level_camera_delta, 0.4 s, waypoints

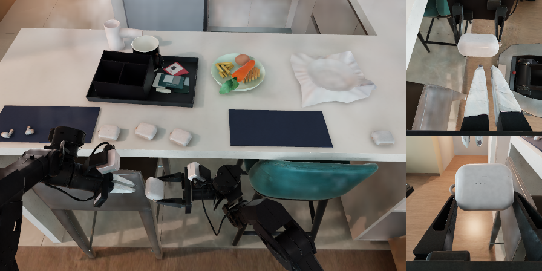R -96 731 377, -100 -5 -8, -8 0 100, 59. L -165 683 363, 82 57 11, 15 -1 -99, 8. Camera 751, 2 79 61, 100 -2 0

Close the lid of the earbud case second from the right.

R664474552496554478459 L500500500500500500501
